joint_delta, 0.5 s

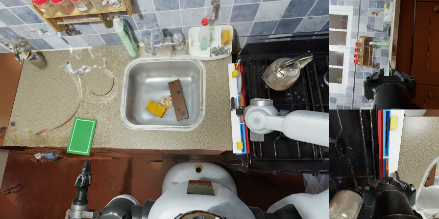R joints -123 -43 72 130 -25 6 -55, 400 -194 451, 36 0 -93, -1 100 0, 7. L joints 146 -57 -55 -84 57 -28 -72, 145 537 417, 99 -9 6, 5 -8 -100, 22. Camera 148 7 1363, 26 16 -95, 3 -99 -16

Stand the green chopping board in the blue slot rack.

R498500499498500496500517 L495505480518470515537501
